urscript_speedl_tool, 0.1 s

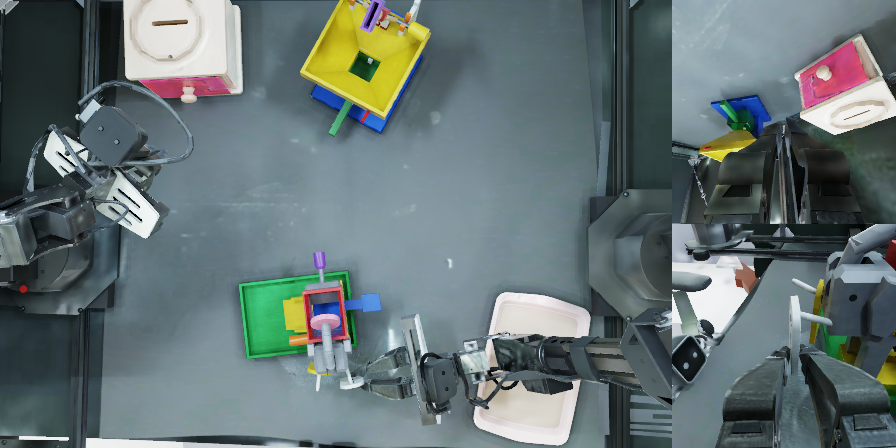R 9 801 -191, -97 15 -21, -21 2 98, 4. L -248 673 119, 35 79 51, -77 -6 63, 0. Camera 876, -3 100 5, 100 3 0

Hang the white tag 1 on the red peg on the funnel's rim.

speedl(in_tool([0.004, -0.029, -0.007, 0.00, 0.00, 0.00]), a=5) # right
rq_move(255) # right
speedl(in_tool([0.000, 0.000, 0.000, 0.00, 0.00, 0.00]), a=5) # left
rq_move(253) # left
